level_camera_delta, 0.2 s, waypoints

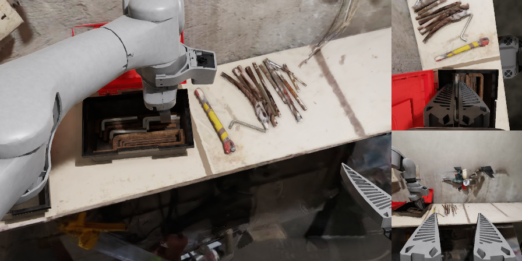R 286 655 335, -18 34 92, 98 -1 19, 119. L -62 846 545, -1 99 11, 8 11 -99, 8. Camera 874, 0 86 52, 100 0 0

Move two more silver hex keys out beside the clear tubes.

L503500499500501499493
